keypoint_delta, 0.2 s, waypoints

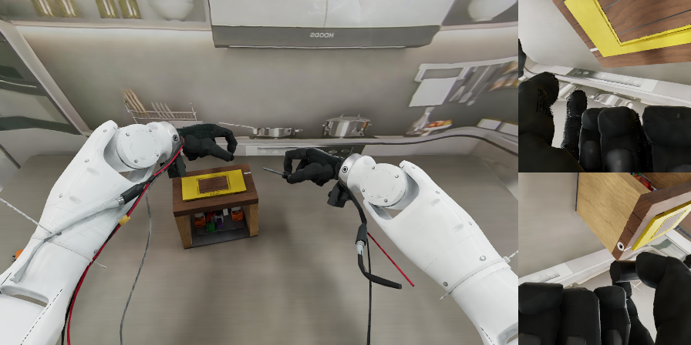R 73 484 499, -93 35 -13, 2 -29 -96, 13, tips -14 -136 175, -15 -163 174, -15 -132 119, 0 -126 108, 13 -127 98. L -59 447 535, 91 39 -12, -1 33 94, 18, tips -6 142 186, -8 169 181, -9 142 118, 2 139 106, 16 129 87. Camera 694, 1 69 72, 100 -1 0

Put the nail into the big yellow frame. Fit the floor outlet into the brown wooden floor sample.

R498502520513521488513532512t500500500i500499500l500500500 L506515501514466510513458503
